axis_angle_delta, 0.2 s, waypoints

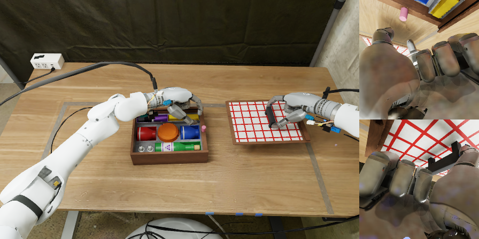R 586 -353 142, 0 37 -93, -100 -1 -1, 66, tips -72 -126 229, -71 -209 229, -31 -147 129, -10 -149 125, 9 -156 118. L 585 -77 142, -22 -50 -84, 90 -44 3, 31, tips -52 144 218, -50 184 219, -20 149 122, 1 151 118, 20 157 110. Camera 26 -13 889, 59 0 -80, -1 -100 0

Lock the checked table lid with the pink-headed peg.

right position: 0.0 -0.1 0.0; rotation: -0.71 -0.70 -0.06 0.1; gripper: 2.3; thumb: 0.0 0.0 0.0; index: 0.0 0.0 0.0; middle: 0.0 0.0 0.0; little: 0.0 0.0 0.0
left position: 0.2 -0.5 -0.4; rotation: 0.83 -0.37 -0.42 1.2; gripper: 3.3; thumb: 0.0 0.0 0.0; index: 0.0 0.0 0.0; middle: 0.0 0.0 0.0
